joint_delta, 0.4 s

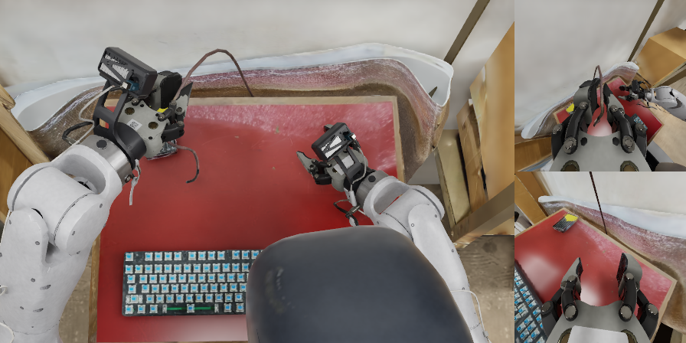R joints -81 -77 78 -104 -74 -20 33, 502 -91 148, 76 54 -36, 58 -82 1, 65. L joints 49 -57 -83 -124 28 3 -67, 484 123 472, 72 -63 -29, -64 -76 8, 4. Camera 79 66 1284, 32 -4 -95, -12 -99 0

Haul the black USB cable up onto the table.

R539483488570481493422501 L486520431511436429503496
